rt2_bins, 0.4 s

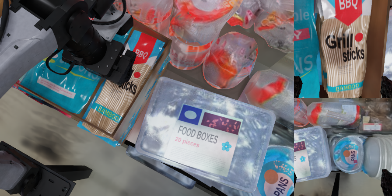R 273 -278 423, 47 0 -88, -3 -100 -2, 94. L 290 156 277, 4 -25 -97, 2 -97 25, 89. Camera 153 -3 899, 19 10 -98, 47 -88 0

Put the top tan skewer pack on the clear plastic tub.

0 128 128 128 128 128 128 0 128 125 121 126 131 128 17
